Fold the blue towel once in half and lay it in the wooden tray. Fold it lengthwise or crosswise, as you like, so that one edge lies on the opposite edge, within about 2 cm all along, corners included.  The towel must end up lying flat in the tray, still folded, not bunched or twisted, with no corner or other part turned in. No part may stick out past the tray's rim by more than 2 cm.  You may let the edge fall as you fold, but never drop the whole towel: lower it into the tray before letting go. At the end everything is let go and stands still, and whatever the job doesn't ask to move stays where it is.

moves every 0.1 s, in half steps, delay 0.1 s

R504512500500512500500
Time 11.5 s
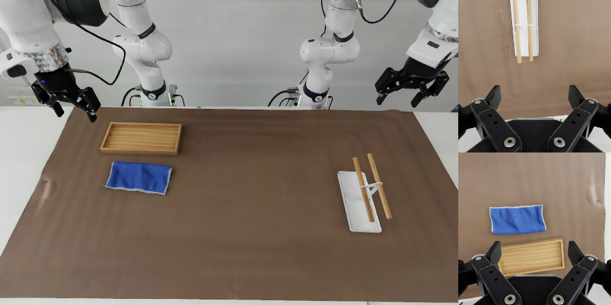C553 R402633371496600496401497517089e409585492 L615626380498600502400498508089e613586495

R508526498500524500500
R518558496500550498491
R530586492498572498491
R538612492498588496483
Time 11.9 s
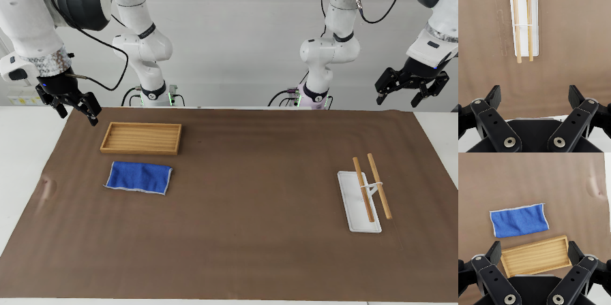C553 R402637371496600497405497532085e409585491 L615626380498600502400498508089e613586495

R544626492498598496491
R546638494498602496482
R548644494498602496490
R548654496498600496480
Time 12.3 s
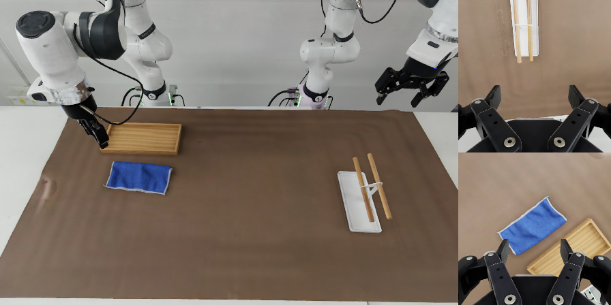C553 R408656370496600499432498573067e410585490 L615626380498600502400498508089e613586495

R548660496498598494489
R544664496498590494479
R542664496498584494489
R538660496498572494489
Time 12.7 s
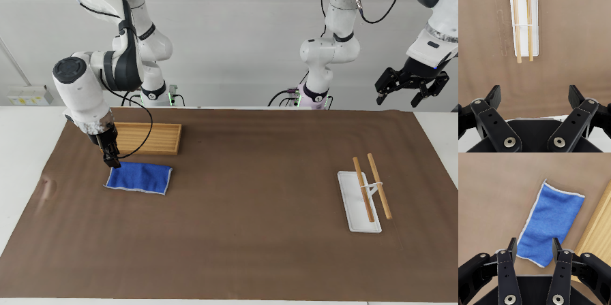C553 R414680369497600500475499597046e411587486 L615626380498600502400498508089e613586495

R534654496498564494500
R530640496498550494500
R524628496498542496500
R520596496498530496500
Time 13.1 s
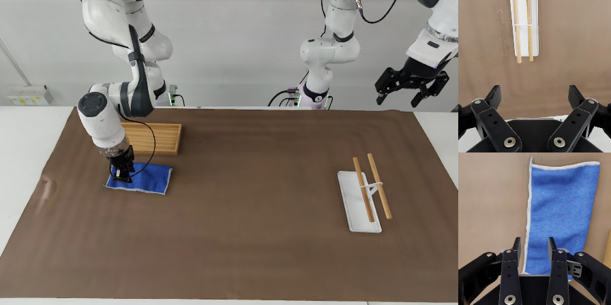C553 R418704369498600501506500600040e411590478 L615626380498600502400498508089e613586495

R516568496498522496500
R512536496498514496500
R510512496498508496500
R510502496498506498500
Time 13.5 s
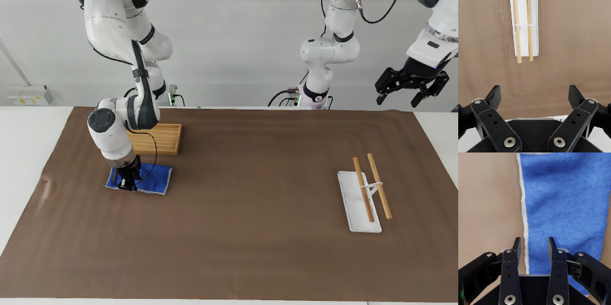C553 R419715369499600501515499599040e411592472 L615626380498600502400498508089e613586495

R508498496498506498500
R508498496498506498500
R508498496
R508498498
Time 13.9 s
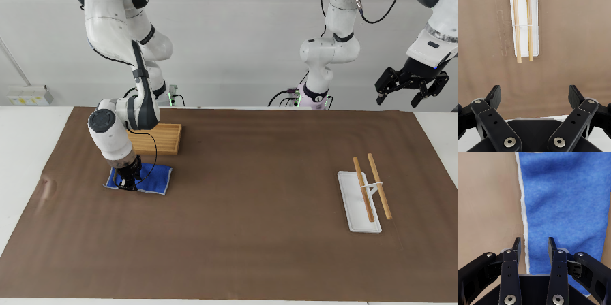C553 R419715369499600501516499599040e411592472 L615626380498600502400498508089e613586495

R504498498
hold
hold
hold
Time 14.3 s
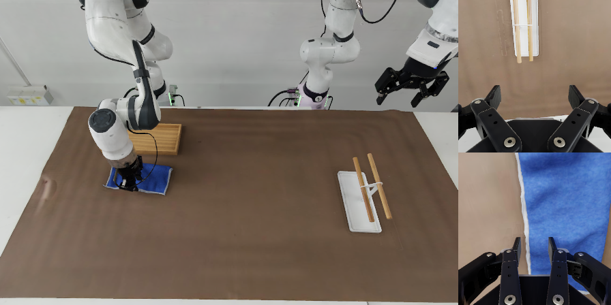C553 R420715368500600500518500598040e412592472 L615626380498600502400498508089e613586495

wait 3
R496502500
R492504498498498500500
R488508496
R484510496
R482514498
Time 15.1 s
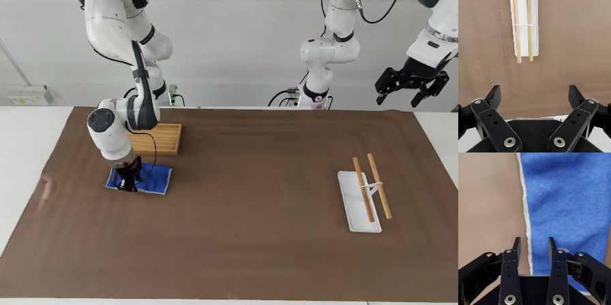C553 R419715368500600499518501598040e412592472 L615626380498600502400498508089e613586495

R482516498
R486520498
R490526498500494498500
R494528498502494498500
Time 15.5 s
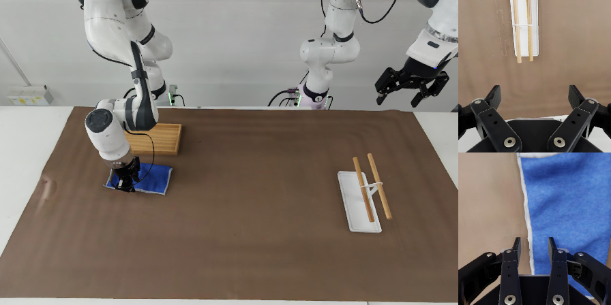C553 R417716367499600499520501598040e411592472 L615626380498600502400498508089e613586495

R494530498502494498500
R496530498502494498500
R496526496500494498500
R494528498500494500500
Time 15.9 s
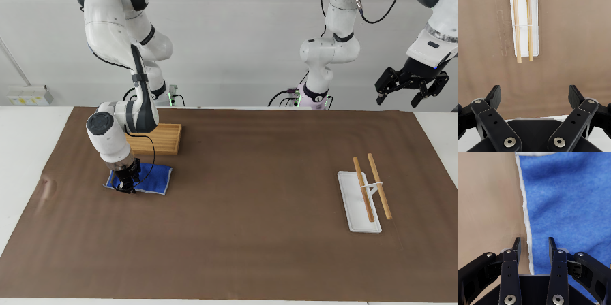C553 R417719368499600499520501598040e411593471 L615626380498600502400498508089e613586495

R494528498500494500500
R494530498500494500500
R500500500500500500500
hold
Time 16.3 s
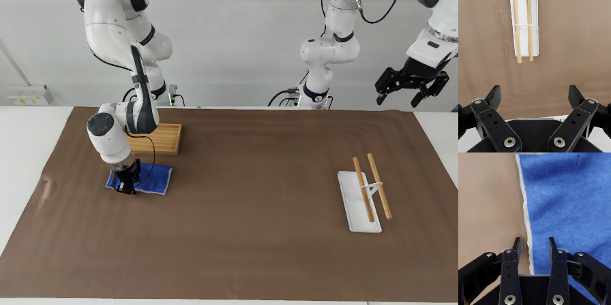C553 R417719367500600499520501598040e411593470 L615626380498600502400498508089e613586495

hold
hold
R500500500500500500460
R500500500500500500460
R500500500500500500461
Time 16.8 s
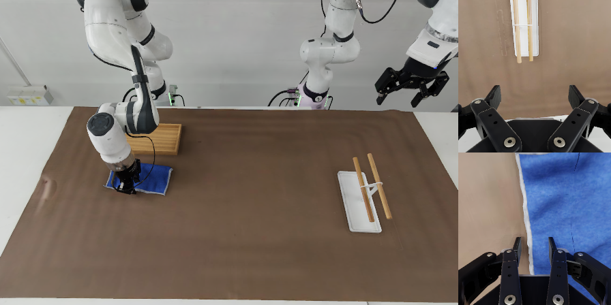C553 R417719367500600499520501598031e411593470 L615626380498600502400498508089e613586495

R500506502502500500477
R500508504502500500491
R500506504502500500491
R500506504502500500491
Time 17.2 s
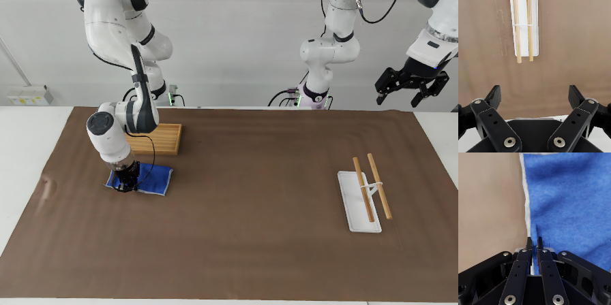C553 R417719367500600498520502598009e411593471 L615626380498600502400498508089e613586495

R500506502
R500506502
R500506502
R500504502
R500490506
R500474510
R498448522
R498422536500498500491
R497400554500496500491
R495388568498494500491
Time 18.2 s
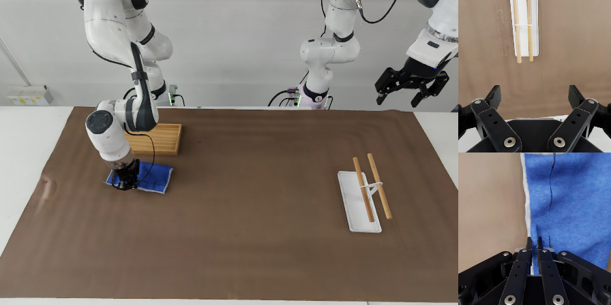C553 R417716369499600501520500598009e411592473 L615626380498600502400498508089e613586495

R495386584496492500491
R495390592496490498491
R493396596496488498491
R493402596496488498491
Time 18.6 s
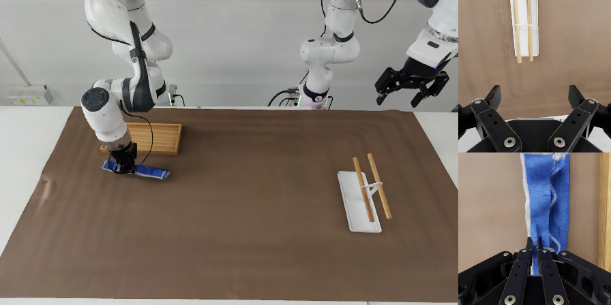C553 R417702378499600501519499598009e411587486 L615626380498600502400498508089e613586495

R493416598496488498491
R493428602496488498491
R491450606496488498491
R491468610496486498491
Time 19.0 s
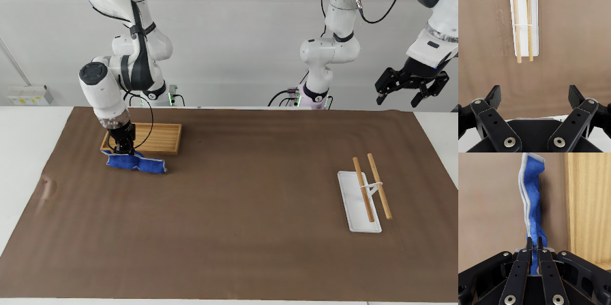C553 R416692390499600502515499599009e411583501 L615626380498600502400498508089e613586495

R491490610496486498491
R491504610496486498491
R493514606496488496491
R493520600496488496491
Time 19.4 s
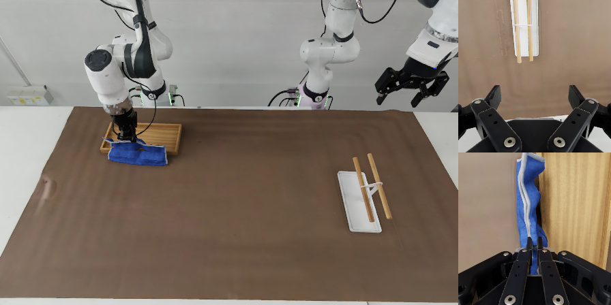C553 R415693405498600504511497599009e411583514 L615626380498600502400498508089e613586495

R495524594496490496491
R497526590496492496491
R501528588494494496491
R503528584494494496491
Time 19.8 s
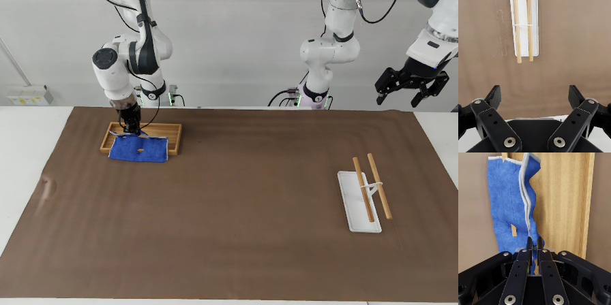C553 R415699419499600507509493599009e410584523 L615626380498600502400498508089e613586495

R505524584494494498491
R507520582492494498491
R509516576492494498491
R509512570492494496491
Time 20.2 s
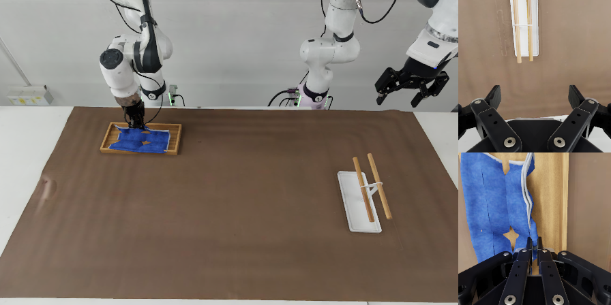C553 R415705432499599510509490599009e410586531 L615626380498600502400498508089e613586495

R509506556490494496491
R510502546490494496491
R510490518488492498491
R508480496488492498491
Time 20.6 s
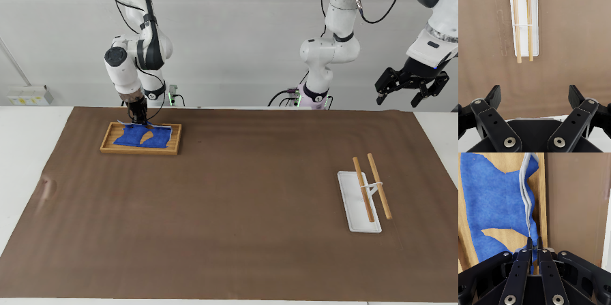C553 R415708440499599511510489599009e410588539 L615626380498600502400498508089e613586495

R508472466486492498491
R505468444486494498491
R505474426484494498491
R501486416486494498491
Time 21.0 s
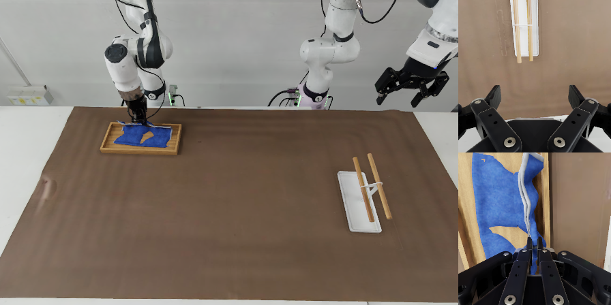C553 R415706437499600507509493599009e410588540 L615626380498600502400498508089e613586495

R499508416490494498491
R497524416492494500491
R495538424496494500491
R493544432498492500491
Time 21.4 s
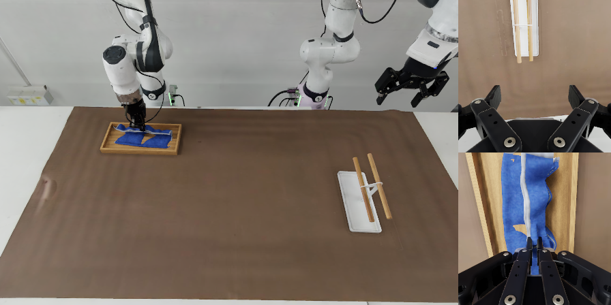C553 R415707428500600501510499600009e411586533 L615626380498600502400498508089e613586495

R493542444498492500491
R494534454498492500491
R494520466498492502491
R494508476498492502491
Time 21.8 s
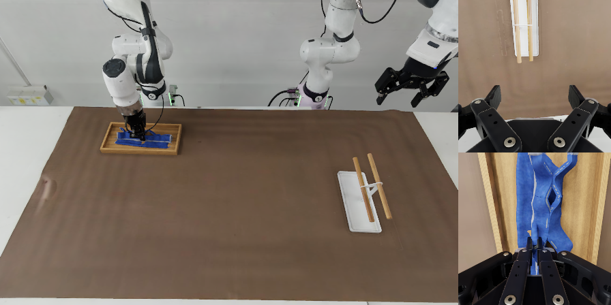C553 R415713422500600501510499600009e411583521 L615626380498600502400498508089e613586495

R494506480496494502491
R494504482496494502491
R494504484496494502491
R494504484496494502491
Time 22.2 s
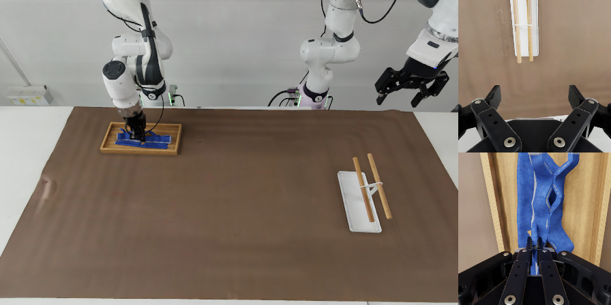C553 R415714421500600502509498600009e411583519 L615626380498600502400498508089e613586495

R494504486496494502491
R494504488496494502491
R494504488496494500491
R494504490498494500491
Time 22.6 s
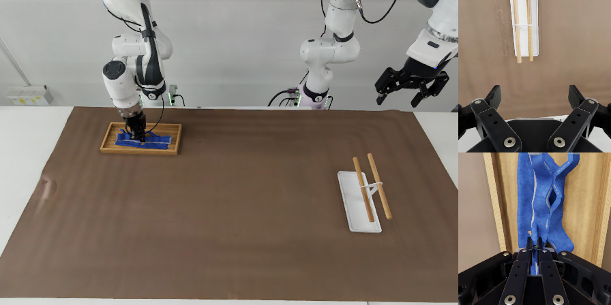C553 R415714420500600501509499600009e411583519 L615626380498600502400498508089e613586495

R494504490498494500491
R494504490
R494504492
R496504492
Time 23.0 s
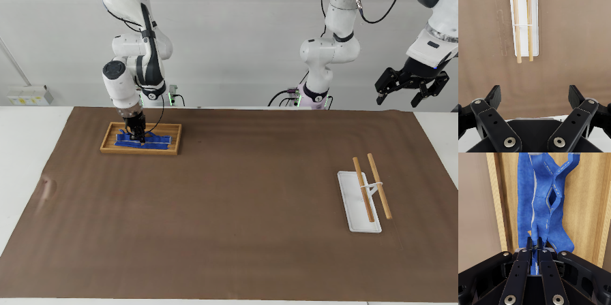C553 R415714420500600500508500600009e411583519 L615626380498600502400498508089e613586495

R496502492
R496502494
R494494492
R494484490498494502491
R492476488496494502491
R492468488496492502491
R492470490496494502491
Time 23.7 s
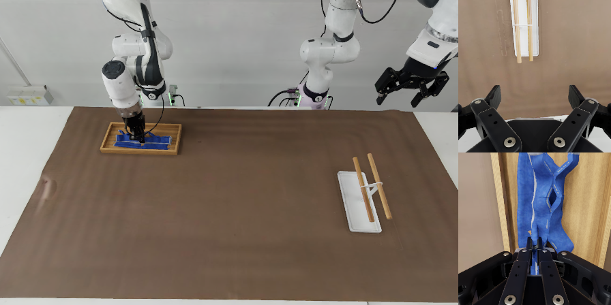C553 R415713419500600500507500600009e411583519 L615626380498600502400498508089e613586495

R492474496498494502491
R492478500
R494480502
R494480502
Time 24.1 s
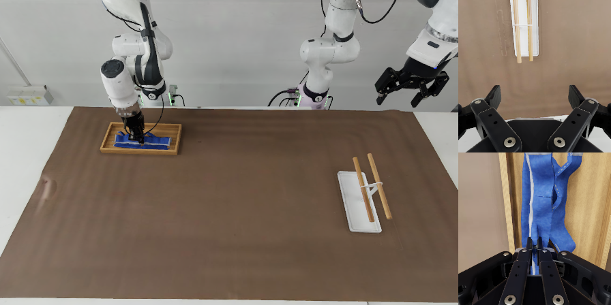C553 R415712417500600499506501600009e411583519 L615626380498600502400498508089e613586495

R494480502
R494480504
R494484506
R494488506
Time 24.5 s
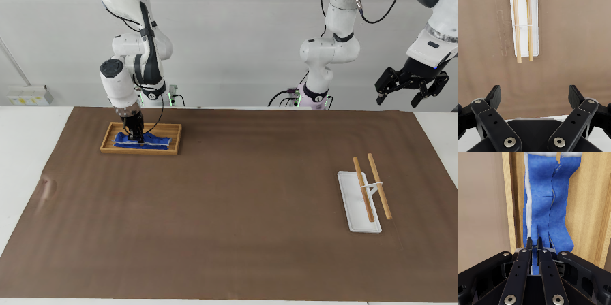C553 R415711417500600499504501600009e411583519 L615626380498600502400498508089e613586495

R496492506
R498496504
R500502504
R500504504
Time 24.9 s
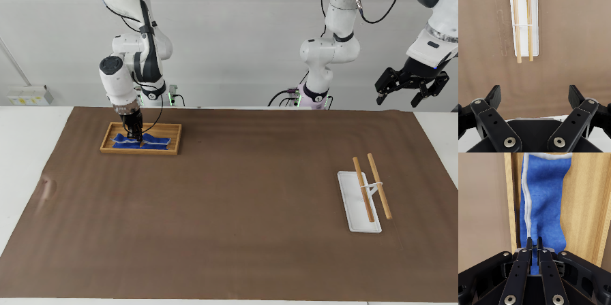C553 R414709417499600499504501600009e411583521 L615626380498600502400498508089e613586495

R500506504
R500504502
hold
hold
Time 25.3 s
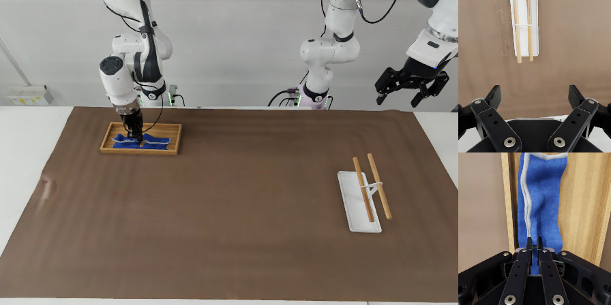C553 R414709418499600499504501600009e411584521 L615626380498600502400498508089e613586495

hold
hold
R500508492498504500491
R500516486500506498491
R500526486500506498491
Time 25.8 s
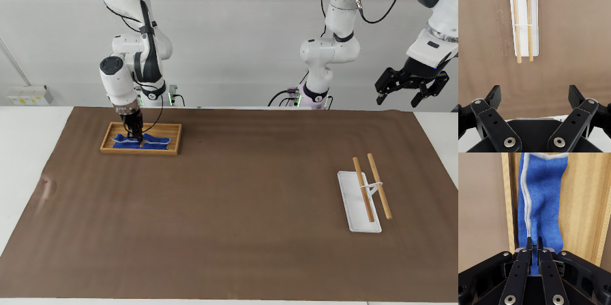C553 R414709418499600499504501600009e411583521 L615626380498600502400498508089e613586495

R500534484502506498491
R502532484502506498491
R502528486504506498491
R504524488504506498491
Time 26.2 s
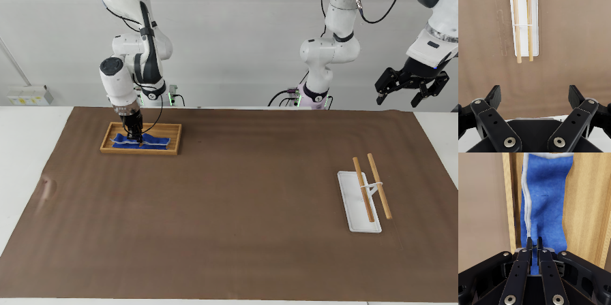C553 R414711417499600497504503600009e411583520 L615626380498600502400498508089e613586495

R504520488504506498491
R504518488504506498491
R504516488504506498491
R504516488504506498491
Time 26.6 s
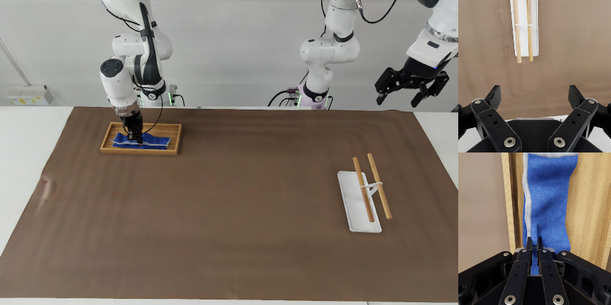C553 R413712417500600498505502600009e411583519 L615626380498600502400498508089e613586495

R504510488
R504504490
R504500492
R504496496
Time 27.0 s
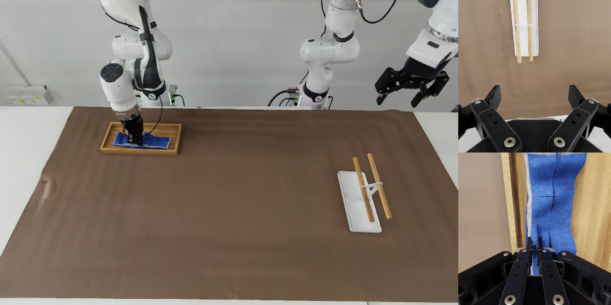C553 R414714416500600499507501600009e411583515 L615626380498600502400498508089e613586495

R504496502
R504496504
R504496506
R502496506
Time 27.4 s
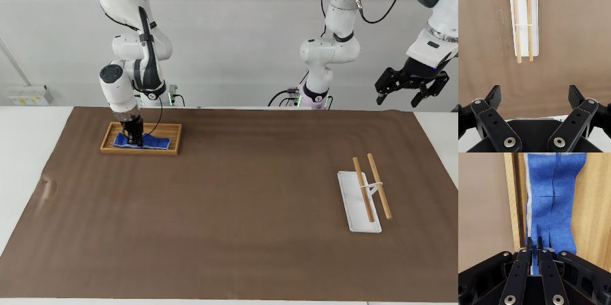C553 R414714415500600500507500600009e411583514 L615626380498600502400498508089e613586495

R502496506
R502496506
R502496506
R502496506
R502496506
R502496506
R502496506
R502496506
R502498506
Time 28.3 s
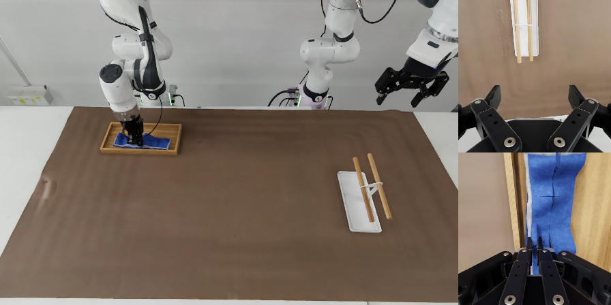C553 R414714415500600499508501600009e411583514 L615626380498600502400498508089e613586495

R502500504
hold
hold
hold
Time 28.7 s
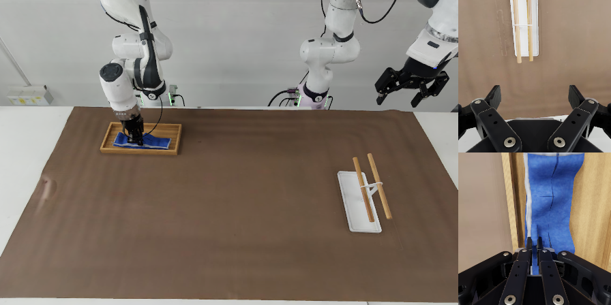C553 R414714416500600499507501600009e411583515 L615626380498600502400498508089e613586495

hold
hold
R500500498500498500515
R500500498500498500515
R500500498500498500515
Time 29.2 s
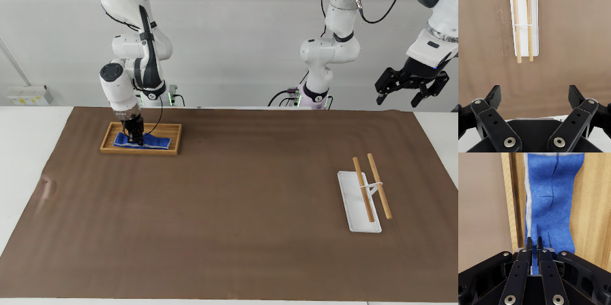C553 R414714416500600499507501600013e411583515 L615626380498600502400498508089e613586495

R500500498500500500506
hold
hold
hold
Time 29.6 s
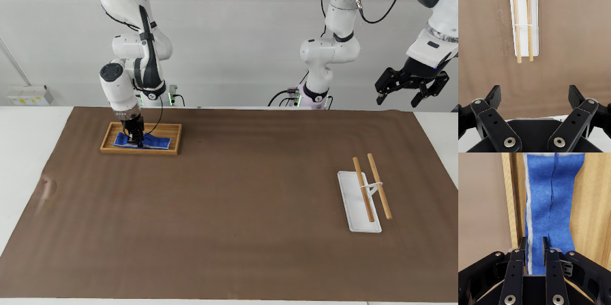C553 R414714416500600499507501600024e411583516 L615626380498600502400498508089e613586495

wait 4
R500482498
R498462498
R486428498500500500509
R474400498498500500509
R442392497498500500514
R410398497498500502505
